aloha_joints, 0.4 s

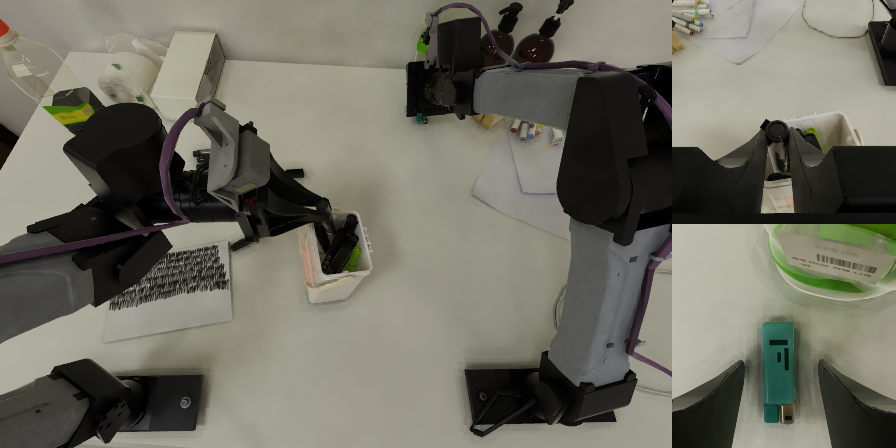R joints 12 134 94 -4 5 4, 574 -202 19, 73 7 -68, 9 -100 0, 55. L joints -30 75 36 29 56 12, 229 16 206, 5 -99 -11, -100 -5 -5, 16. Camera 53 0 564, 39 -1 -92, -2 -100 1
[-0.528, 1.310, 0.627, 0.499, 0.977, 0.208, 0.18, 0.205, 2.333, 1.648, -0.067, 0.083, 0.073, 0.63]

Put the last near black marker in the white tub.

[-0.529, 1.375, 0.541, 0.561, 0.970, 0.189, 0.00, 0.204, 2.333, 1.641, -0.065, 0.072, 0.070, 0.65]
